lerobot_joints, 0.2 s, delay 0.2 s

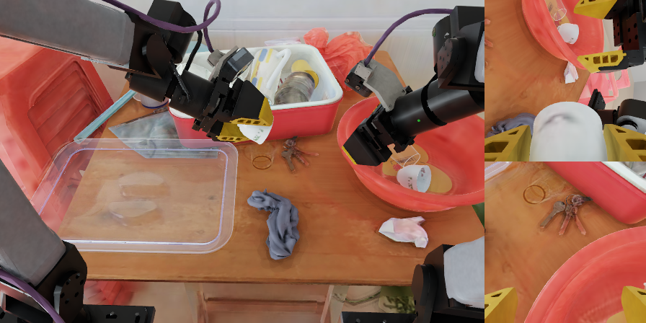R joints -7 71 41 -34 -33 -53, 280 -175 117, 44 49 -75, 79 -61 6, 68. L joints -20 89 53 -25 58 -9, 259 -12 153, -5 -89 -46, -43 -40 81, 46. Camera -181 -14 499, 72 4 -69, 4 -100 -2
{"right_j1.pos": -7.2, "right_j2.pos": 71.0, "right_j3.pos": 41.4, "right_j4.pos": -34.1, "right_j5.pos": -33.2, "right_j6.pos": -53.1, "right_grip.pos": 73, "left_j1.pos": -19.7, "left_j2.pos": 89.0, "left_j3.pos": 52.5, "left_j4.pos": -24.6, "left_j5.pos": 58.0, "left_j6.pos": -9.1, "left_grip.pos": 50}

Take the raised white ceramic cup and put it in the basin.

{"right_j1.pos": -0.4, "right_j2.pos": 61.0, "right_j3.pos": 32.6, "right_j4.pos": -20.2, "right_j5.pos": -48.3, "right_j6.pos": -55.8, "right_grip.pos": 76, "left_j1.pos": -19.7, "left_j2.pos": 89.0, "left_j3.pos": 52.5, "left_j4.pos": -24.6, "left_j5.pos": 58.0, "left_j6.pos": -8.9, "left_grip.pos": 36}
